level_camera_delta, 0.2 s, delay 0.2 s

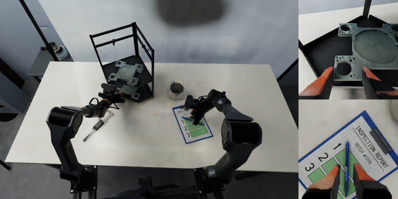R 220 852 412, -26 96 9, 38 2 92, 23. L -212 871 578, 26 55 80, 95 -1 -30, 44. Camera 920, -2 86 52, 100 2 0

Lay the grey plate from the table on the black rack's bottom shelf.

R500500500500500500501 L501519501492501504488
